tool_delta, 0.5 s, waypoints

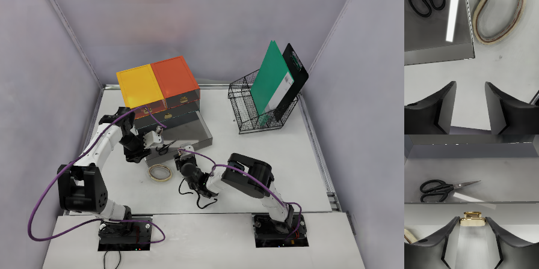R -90 915 462, -37 18 91, 93 1 37, 35. L -266 850 420, 29 96 5, 25 -3 -97, 38. Camera 970, 0 85 53, 100 0 0

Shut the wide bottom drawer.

R516498594500499499465 L457569530486503533501
